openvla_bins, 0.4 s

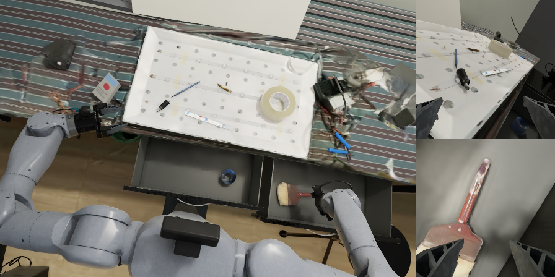R 467 278 1121, 6 24 97, 36 90 -25, 42. L -308 -75 938, 93 -20 31, 35 75 -56, 78. Camera 1015, 8 -18 -98

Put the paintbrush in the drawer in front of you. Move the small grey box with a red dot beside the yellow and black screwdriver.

127 119 171 139 116 198 138 79 66 151 130 32 101 254
